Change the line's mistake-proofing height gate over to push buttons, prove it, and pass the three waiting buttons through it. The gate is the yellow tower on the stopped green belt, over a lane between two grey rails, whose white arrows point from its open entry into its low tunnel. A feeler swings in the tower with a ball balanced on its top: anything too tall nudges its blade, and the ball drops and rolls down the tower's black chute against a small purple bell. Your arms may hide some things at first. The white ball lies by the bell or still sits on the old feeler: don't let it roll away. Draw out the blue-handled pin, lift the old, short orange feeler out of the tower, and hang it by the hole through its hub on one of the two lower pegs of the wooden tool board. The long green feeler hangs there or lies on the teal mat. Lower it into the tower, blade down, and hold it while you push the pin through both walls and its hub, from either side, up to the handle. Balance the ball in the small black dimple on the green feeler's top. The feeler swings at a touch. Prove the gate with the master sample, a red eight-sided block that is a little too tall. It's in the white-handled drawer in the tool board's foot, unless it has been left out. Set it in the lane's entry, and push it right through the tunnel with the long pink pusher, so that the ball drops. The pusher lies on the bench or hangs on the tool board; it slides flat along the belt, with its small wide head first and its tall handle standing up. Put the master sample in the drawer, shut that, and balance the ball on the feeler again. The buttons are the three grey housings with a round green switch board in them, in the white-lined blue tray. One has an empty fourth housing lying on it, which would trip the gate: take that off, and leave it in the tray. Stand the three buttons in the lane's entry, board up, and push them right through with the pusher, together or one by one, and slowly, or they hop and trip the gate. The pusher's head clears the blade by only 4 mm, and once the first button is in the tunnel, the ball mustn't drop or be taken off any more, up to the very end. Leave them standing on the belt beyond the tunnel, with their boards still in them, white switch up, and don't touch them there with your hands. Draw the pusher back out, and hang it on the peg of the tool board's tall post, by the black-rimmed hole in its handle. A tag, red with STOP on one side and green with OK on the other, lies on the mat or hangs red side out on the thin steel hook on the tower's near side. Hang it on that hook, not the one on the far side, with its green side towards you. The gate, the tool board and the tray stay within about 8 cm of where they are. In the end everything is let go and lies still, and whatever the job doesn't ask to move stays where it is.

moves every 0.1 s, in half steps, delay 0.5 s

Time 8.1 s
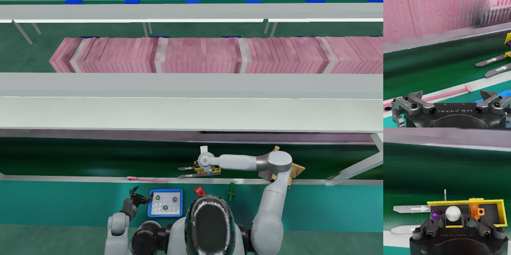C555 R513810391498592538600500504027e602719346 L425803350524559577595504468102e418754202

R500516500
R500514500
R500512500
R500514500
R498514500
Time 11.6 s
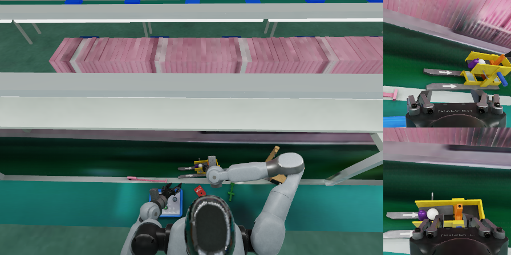C555 R524802385497581559600500506034e612711340 L474809360539559571589458486069e411773223

L569512512493496482491
L573512511493494482493
Re494480502 L573510513493494482495e521530541
Re492476503 L567510512491496483492e503522546
R500496504 L557512510493498486493
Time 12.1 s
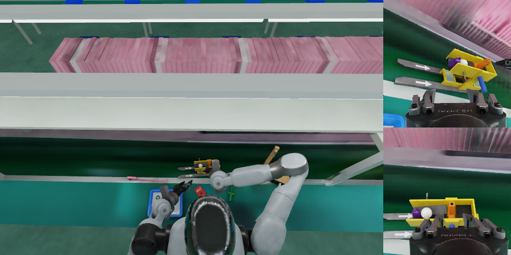C555 R526801384497578562600500506034e614708339 L493810363545556569582443493057e417784232

L547510509495496488495
L538508506495496492500e494510532
L526506504496498494500e474504538
Re492482503 L522506503498500496500
Re492478503 L520506503498500496500
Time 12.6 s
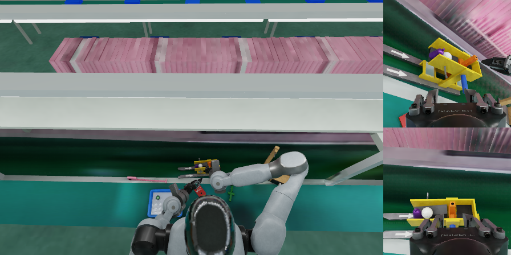C555 R526801384496578562600500506034e613706339 L509812367551553568572431500045e421790241

L518504503498500496500e495504516
L514502503e489502519
L512504501498500498500
L512504499498498496500
L512504501
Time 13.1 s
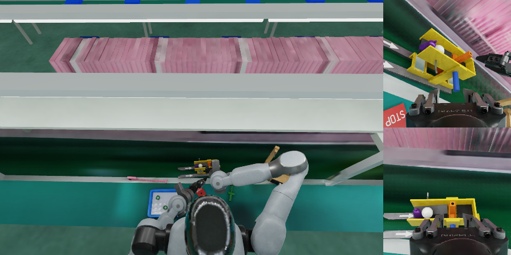C555 R526801384496578562600500506034e612704339 L516813368552552567568427504044e422792246

Re494484502 L512504501e497502510
Re494484502 L506502502e493500510
hold
hold
hold
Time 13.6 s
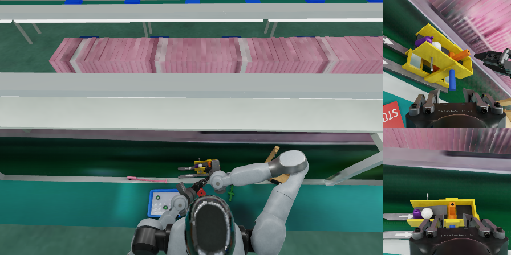C555 R526801384496578562600500506034e611703340 L519814368553552567566425505044e422793249

hold
R499518514 L513512513500500498500
R500532524 L522518529
R501528520 L518516523
R501524516 L513514519502500500500
R497522518 L515514519e500506526
R501524516 L515512519e498506530
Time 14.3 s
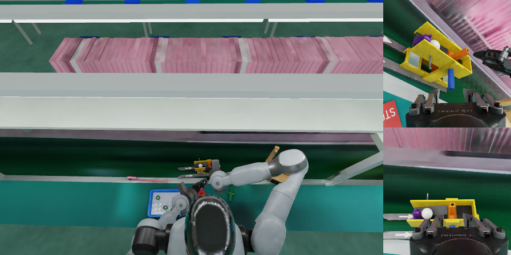C555 R526803386496578563600500506034e610702340 L522815370554551567565425505044e423794251

R501518514 L511512515
R501516510e504518500 L509510511
R499512508e504516500 L509508509
R499510508 L508504507
R499506510 L509504509e493500518
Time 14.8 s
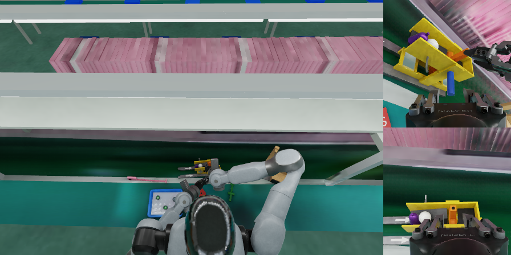C555 R526808391496578563600500506034e609705342 L525818375554550568565424505044e425796256

R497506508 L509504509e491500521
R497508508 L507506508
R498506504 L504506504
R500502502500498500466 L502500502500500500460
R500502500500498500466 L502498502502500500460
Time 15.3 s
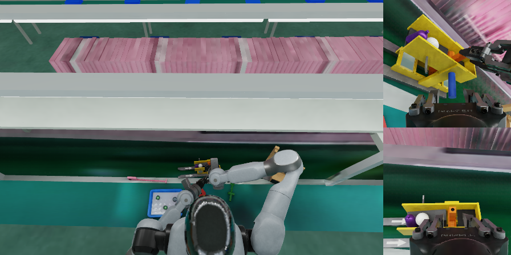C555 R526811393497578562600500506034e608708342 L527820378554550568565424505044e425797260

R500500500500500500476 L502498502502500498467
R500500500500500500489 L500500500500500500486
R500500500500500500489 L500500500500500500486
R498500500500500502489 L500500500500500500486
hold
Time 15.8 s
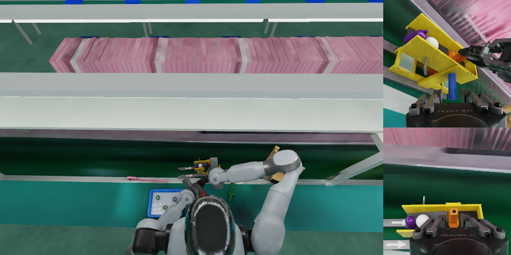C555 R526812393496578562600500506012e608708342 L528821378554550568565424504014e425797262

hold
hold
hold
L501500486
L502498472
L503498460
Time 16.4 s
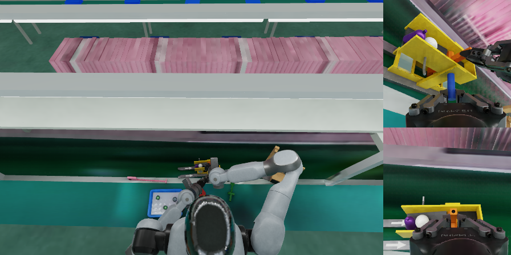C555 R526812394496578562600500506012e608708342 L528821378554550568565424504014e424796260

L505498458
L505498458
L505498458
L505498458
L506498462
L506498468
L505498478
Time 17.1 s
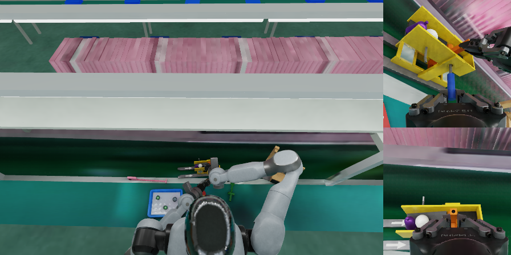C555 R525812393495578562600501506012e608709342 L528820370553550568565424505014e423795255

L503498484
L503498484
L503498484
L501496486
L501494490
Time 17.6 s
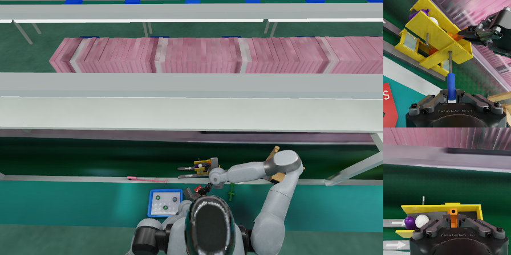C555 R525812393495578562600501506012e608709342 L529821363553550568565424505014e421793250

L501496490
L501496490
L502496494
L502494498
L500496500
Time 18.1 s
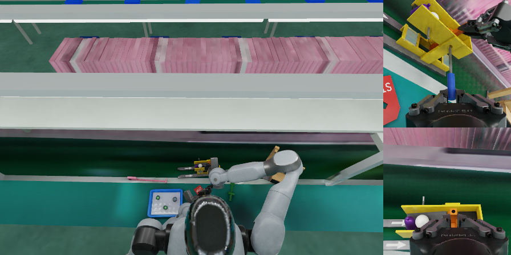C555 R525812393495578562600501506012e608709342 L529821360554550568565424505014e420792248

L500496500
hold
L500496500
L500496500
hold
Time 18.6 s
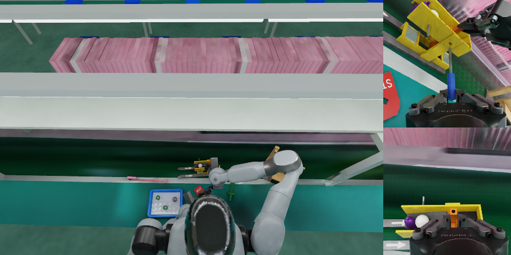C555 R525812393495578562600501506012e608709342 L529821358554550568565424505014e420792247

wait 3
R502488500
R502478500
R500470498
R496468498
R496468498
R498468500
R498466498
